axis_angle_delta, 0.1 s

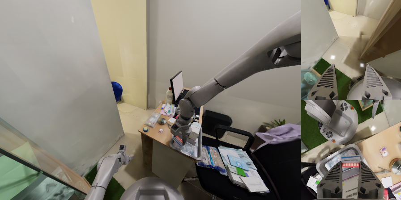R 414 -196 64, 4 -6 -100, 84 54 0, 70. L 416 237 -217, 46 1 -89, 0 -100 -2, 119. Base. Camera 49 24 643, 84 0 -54, 0 -100 1

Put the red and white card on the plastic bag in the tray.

right position: -0.4 -0.2 0.0; rotation: 0.66 0.53 0.53 0.5; gripper: 6.5
left gripper: 11.9
base: 0.0 0.0 0.0
